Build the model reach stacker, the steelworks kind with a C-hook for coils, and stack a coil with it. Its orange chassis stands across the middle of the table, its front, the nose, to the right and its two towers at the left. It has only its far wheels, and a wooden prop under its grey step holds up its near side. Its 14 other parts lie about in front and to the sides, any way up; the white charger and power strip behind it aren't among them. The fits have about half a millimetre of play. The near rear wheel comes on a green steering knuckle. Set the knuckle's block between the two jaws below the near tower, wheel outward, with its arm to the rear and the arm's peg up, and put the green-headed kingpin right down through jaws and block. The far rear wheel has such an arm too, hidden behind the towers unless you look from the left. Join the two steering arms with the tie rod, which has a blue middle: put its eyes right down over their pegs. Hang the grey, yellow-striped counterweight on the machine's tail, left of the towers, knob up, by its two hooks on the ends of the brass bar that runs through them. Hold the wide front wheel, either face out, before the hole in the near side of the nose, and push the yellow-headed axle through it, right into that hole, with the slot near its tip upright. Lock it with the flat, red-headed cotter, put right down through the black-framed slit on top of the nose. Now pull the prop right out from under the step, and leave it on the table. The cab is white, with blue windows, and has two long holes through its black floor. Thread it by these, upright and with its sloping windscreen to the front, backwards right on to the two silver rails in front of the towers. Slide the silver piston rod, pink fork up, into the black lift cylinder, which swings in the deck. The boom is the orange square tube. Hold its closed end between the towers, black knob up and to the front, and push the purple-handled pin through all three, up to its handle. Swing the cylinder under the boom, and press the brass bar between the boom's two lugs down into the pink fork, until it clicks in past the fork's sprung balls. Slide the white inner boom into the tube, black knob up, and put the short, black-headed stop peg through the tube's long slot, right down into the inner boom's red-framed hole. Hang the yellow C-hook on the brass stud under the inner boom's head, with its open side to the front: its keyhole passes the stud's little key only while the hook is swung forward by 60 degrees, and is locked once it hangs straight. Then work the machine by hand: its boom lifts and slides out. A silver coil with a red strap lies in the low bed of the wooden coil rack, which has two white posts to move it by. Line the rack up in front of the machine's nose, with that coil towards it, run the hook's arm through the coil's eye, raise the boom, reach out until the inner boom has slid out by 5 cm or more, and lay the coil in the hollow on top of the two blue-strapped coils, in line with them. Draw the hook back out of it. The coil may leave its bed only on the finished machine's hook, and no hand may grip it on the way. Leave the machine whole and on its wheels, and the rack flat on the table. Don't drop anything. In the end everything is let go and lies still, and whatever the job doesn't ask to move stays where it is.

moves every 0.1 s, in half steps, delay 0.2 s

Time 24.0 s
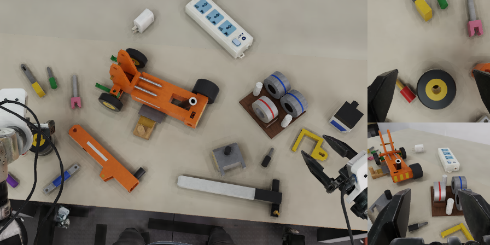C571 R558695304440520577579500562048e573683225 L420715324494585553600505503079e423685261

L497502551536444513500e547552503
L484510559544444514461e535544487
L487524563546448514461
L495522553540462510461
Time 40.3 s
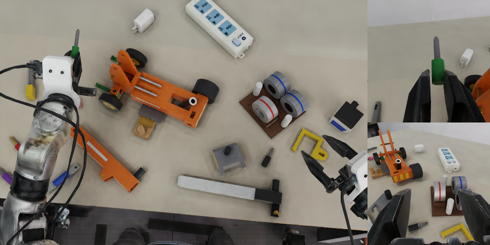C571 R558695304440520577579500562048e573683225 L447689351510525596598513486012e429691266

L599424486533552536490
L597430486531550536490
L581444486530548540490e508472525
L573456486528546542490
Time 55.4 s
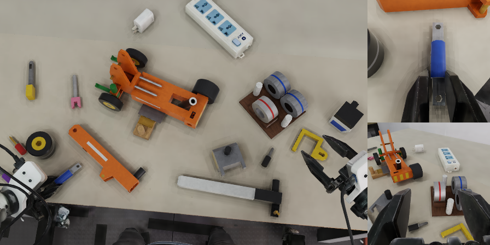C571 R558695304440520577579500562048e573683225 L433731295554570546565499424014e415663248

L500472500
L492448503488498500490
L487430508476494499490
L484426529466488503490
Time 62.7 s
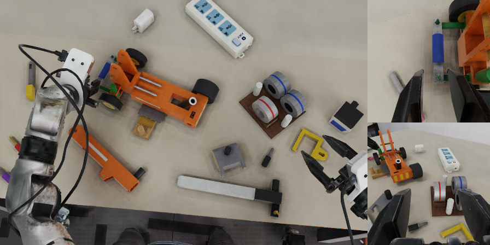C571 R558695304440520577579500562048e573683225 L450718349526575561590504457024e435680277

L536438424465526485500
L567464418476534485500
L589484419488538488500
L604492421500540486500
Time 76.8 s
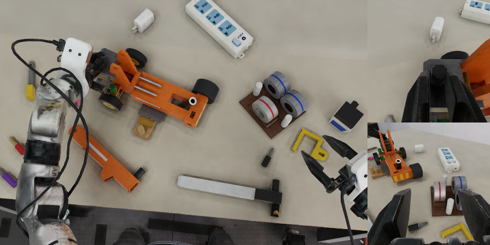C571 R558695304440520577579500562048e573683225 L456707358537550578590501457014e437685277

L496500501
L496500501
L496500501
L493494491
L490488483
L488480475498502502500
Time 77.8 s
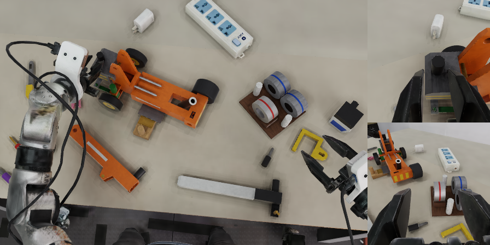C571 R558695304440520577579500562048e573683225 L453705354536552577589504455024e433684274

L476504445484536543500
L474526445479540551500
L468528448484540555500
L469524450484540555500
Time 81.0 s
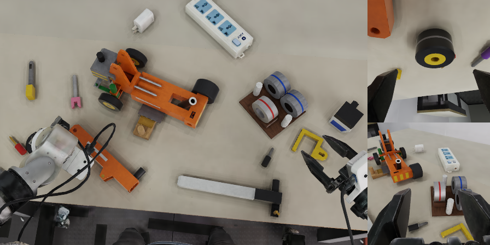C571 R558695304440520577579500562048e573683225 L427718309458587526446499416080e420664262

L483538510
L481542511
L483536508
L485528508
L487526506
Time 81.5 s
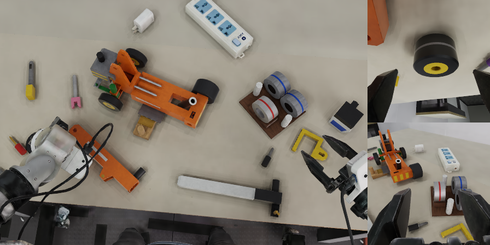C571 R558695304440520577579500562048e573683225 L424723311458587526447499415080e420666263

L488520504
L490518503
L492516503
L492516503
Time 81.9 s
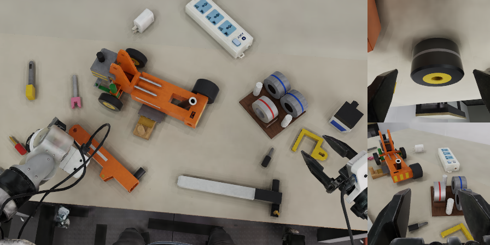C571 R558695304440520577579500562048e573683225 L422727312458587526447499415080e420668264

L492516501
L494514501
L496508499
L500504498
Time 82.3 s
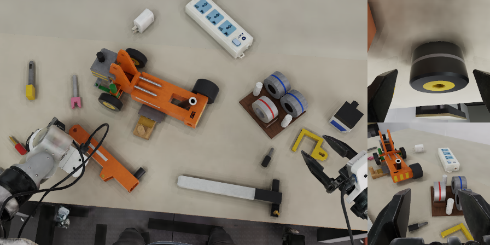C571 R558695304440520577579500562048e573683225 L421730313458587526447499415080e421670264

L500502498498500500461
L500502498500500500461
L500502498500500500474
L500502498500500500486
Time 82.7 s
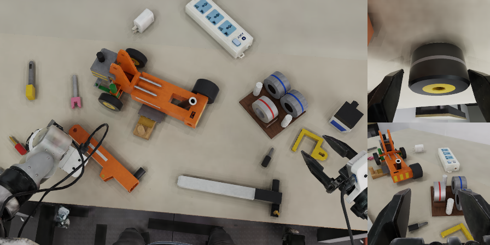C571 R558695304440520577579500562048e573683225 L421730313458587526447499415061e421670264

L498502498498500500486
L498502498498500500486
hold
hold
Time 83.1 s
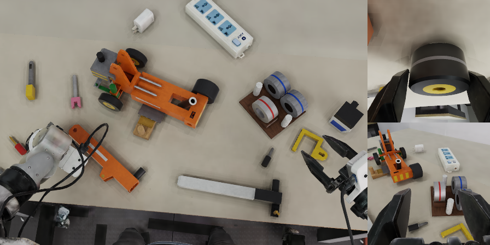C571 R558695304440520577579500562048e573683225 L421730313458587526447499415056e421670264

hold
hold
L502490498
L502478500
L507458509503494493490
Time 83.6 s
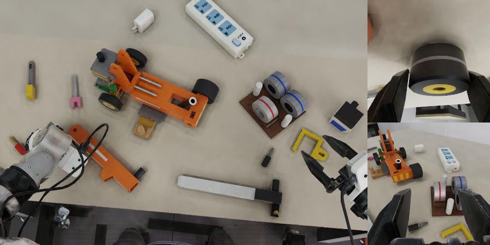C571 R558695304440520577579500562048e573683225 L421730313458587526446499416056e421670264

L518440524508490485490
L537428535514478468490
L554424539516468457490
L573434532519458447490
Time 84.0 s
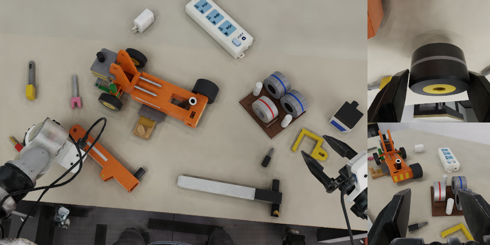C571 R558695304440520577579500562048e573683225 L422724314461589524450501414056e421667264

L586446522522454442490
L598460510521454438490
L604462507521454438490
L601468502521452438490
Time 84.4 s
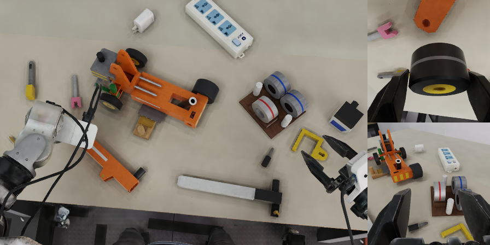C571 R558695304440520577579500562048e573683225 L434715318481595525475520405056e422666266

L599468502521452438490
L594472497521452438490
L592472497524452440490
L586478492522452440490
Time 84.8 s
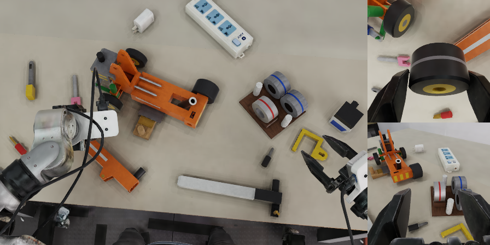C571 R558695304440520577579500562048e573683225 L451712318507594533512532406056e423671267

L581480490524452442490
L575486487524450442490
L567488486522448444490
L579496473516456443490e545582473
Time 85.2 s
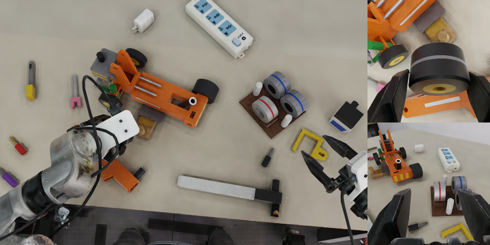C571 R558695304440520577579500562048e573683225 L467711316528583548549531418056e428685268

L594502468517458435490
L593508485518458441490
L583510512524460454490
L583520529521470467490e551542464
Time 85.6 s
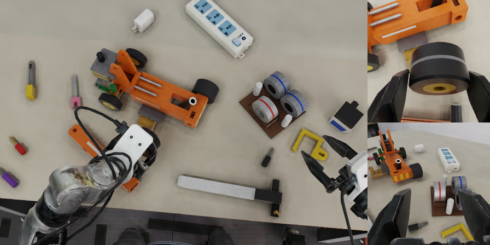C571 R558695304440520577579500562048e573683225 L481714312538567564578514439056e436700262

L578528535519480475490
L568528535512490484490
L557528528508496489490
L537516521507500495490
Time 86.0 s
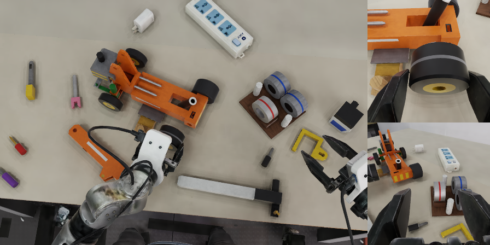C571 R558695304440520577579500562048e573683225 L493720317535554576590503456056e445708255

L524504513507502495490
L519492505505504495490
L516486502505504495490
L516484500506504497490
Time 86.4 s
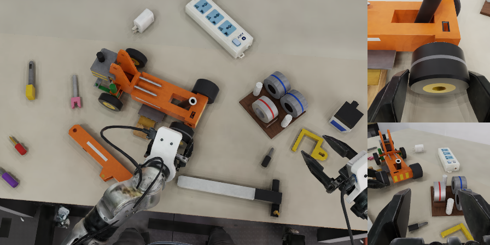C571 R558695304440520577579500562048e573683225 L497726320534553578591502459056e448709256

L516484498506504497490
L516484498504504497490
L514484498503504495490
L512486498
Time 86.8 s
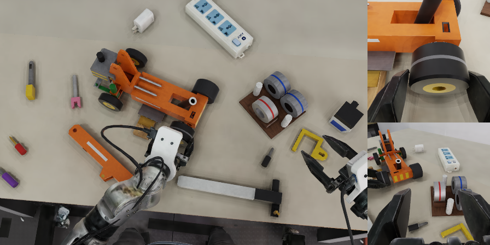C571 R558695304440520577579500562048e573683225 L497726321534552578591502459056e448709256

L510490497
L506494499
L504496499
hold
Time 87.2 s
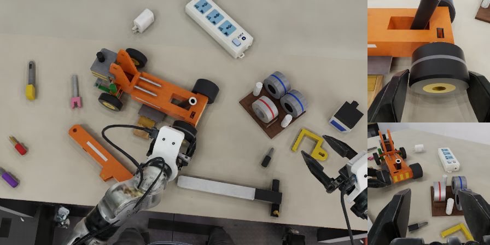C571 R558695304440520577579500562048e573683225 L499724320536551578591501458056e449709256

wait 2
L502506502
L505510505
L505510505
L501508508
L501508506
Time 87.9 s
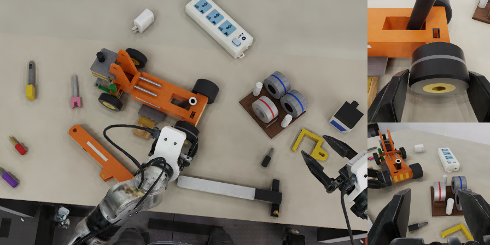C571 R558695304440520577579500562048e573683225 L500725320537551578590501457056e449710256

L501508506
L499508506
L499506504
L498504502
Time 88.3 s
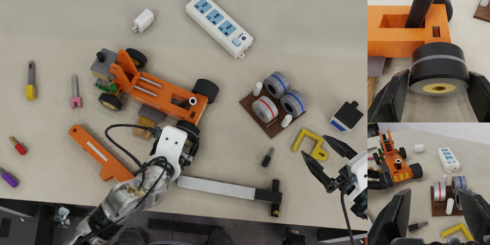C571 R558695304440520577579500562048e573683225 L500726321537551578590501457056e450710256

L498504502
L496504503
L496504501
L496504501
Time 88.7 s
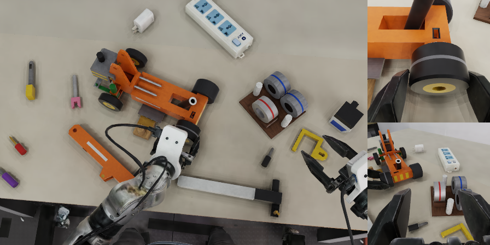C571 R558695304440520577579500562048e573683225 L500726322537550578590500457056e450710256

L498504500
L498504500
L498504500
hold
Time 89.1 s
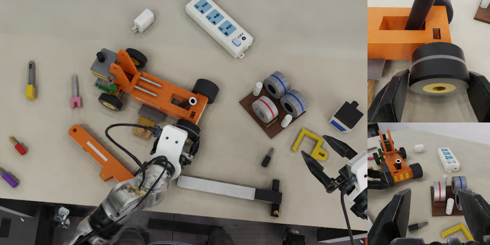C571 R558695304440520577579500562048e573683225 L500726322537550578590501457056e450710256

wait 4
L500502498500500502514
L500502498500500502512
L500500498500500500508
L502494502
